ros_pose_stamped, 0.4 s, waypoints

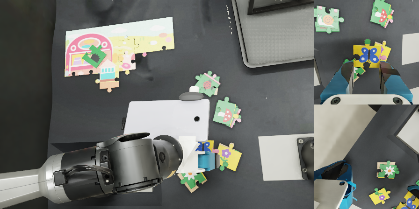R -140 -16 34, 4 22 -97, 83 54 15, 0. L 11 5 84, 4 -26 -97, -13 -96 25, 49. Camera 1 0 703, 23 14 -96, -9 -98 -16
right_pose: {position: {x: -0.1400, y: -0.0165, z: 0.0340}, orientation: {x: -0.468, y: -0.877, z: -0.107, w: 0.035}}
right_gripper: {position: 0.0000}
left_pose: {position: {x: 0.0115, y: 0.0051, z: 0.0837}, orientation: {x: 0.989, y: -0.063, z: 0.028, w: 0.127}}
left_gripper: {position: 0.0486}

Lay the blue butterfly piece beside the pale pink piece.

right_pose: {position: {x: -0.1397, y: -0.0164, z: 0.0339}, orientation: {x: -0.468, y: -0.877, z: -0.107, w: 0.035}}
left_pose: {position: {x: 0.0769, y: -0.0067, z: 0.0943}, orientation: {x: 0.949, y: 0.279, z: 0.012, w: 0.149}}
left_gripper: {position: 0.0437}
